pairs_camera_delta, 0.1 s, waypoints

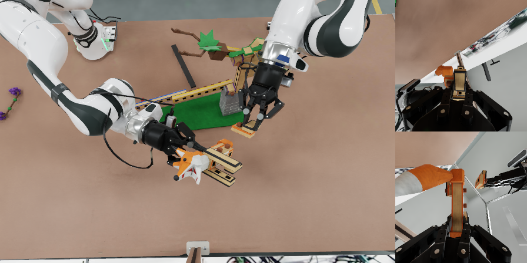R 8 65 650, 88 37 -28, 26 -89 -36, 31. L 154 -20 680, -29 93 24, 80 37 -48, 31. Camera 1046, -2 -34 -94

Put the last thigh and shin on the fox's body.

R: position x=+8 y=-1 z=+14 rotation rx=+4.0 ry=+2.4 rz=-0.8 grip=-31 | L: position x=-11 y=+21 z=-11 rotation rx=-0.8 ry=-0.4 rz=+0.8 grip=-31
